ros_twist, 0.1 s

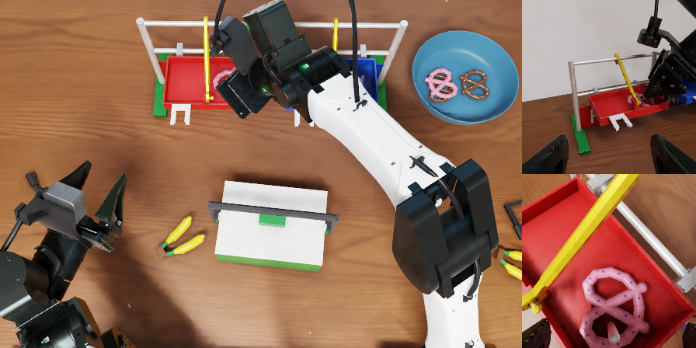R 463 76 156, 42 47 -77, 76 -65 2, 78. L 256 255 239, 93 -36 -3, -36 -93 0, 51. Camera 28 32 901, 33 1 -94, 1 -100 -1

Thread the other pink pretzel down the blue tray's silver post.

right_twist: {linear: {x: -0.038, y: -0.126, z: 0.082}, angular: {x: -0.06, y: -0.01, z: 0.06}}
right_gripper: {position: 0.078}
left_twist: {linear: {x: 0.000, y: 0.000, z: 0.000}, angular: {x: 0.00, y: 0.00, z: 0.00}}
left_gripper: {position: 0.051}
